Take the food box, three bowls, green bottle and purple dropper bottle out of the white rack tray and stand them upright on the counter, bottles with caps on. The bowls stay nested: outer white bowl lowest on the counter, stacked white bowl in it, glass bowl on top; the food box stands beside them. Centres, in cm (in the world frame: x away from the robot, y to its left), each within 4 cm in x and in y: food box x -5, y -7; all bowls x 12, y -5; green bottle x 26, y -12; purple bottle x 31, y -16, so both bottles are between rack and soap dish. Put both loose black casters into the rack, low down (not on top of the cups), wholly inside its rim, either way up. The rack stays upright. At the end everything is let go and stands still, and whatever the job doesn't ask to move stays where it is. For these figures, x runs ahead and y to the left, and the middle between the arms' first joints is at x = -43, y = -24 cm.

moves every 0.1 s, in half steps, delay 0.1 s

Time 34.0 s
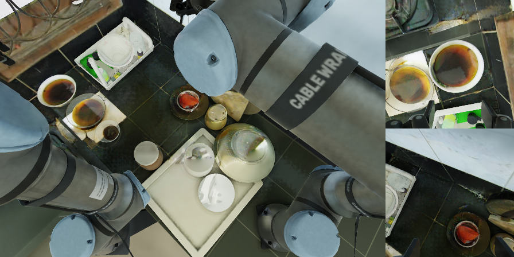C569 R498594356486591540594525476088 L352621354504600508448495585059

R270624625483526530500
R315604601486520523500
R300632606483522524500
R296654605483522526500
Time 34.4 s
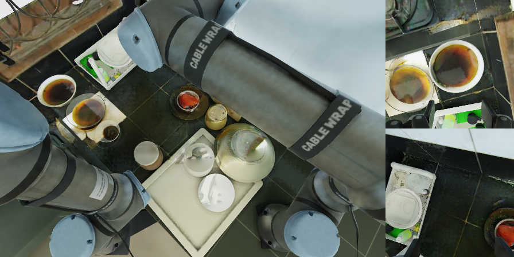C569 R473607370479591536588534465088 L352621354504600508448495585059

R338628581486518521500
R334648582484520522500
R340658578484520522500
R341670574484520522500
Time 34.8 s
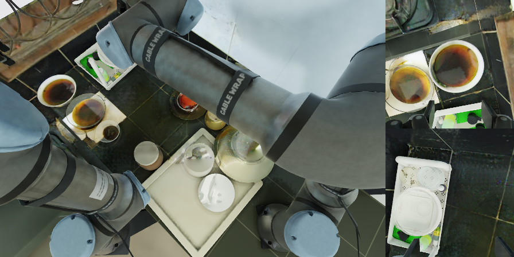C569 R454621380474591532582538457088 L352621354504600508448495585059

R354668566485518520500
R378650553486516516500
R411614537489512513500
R443576523493508508500
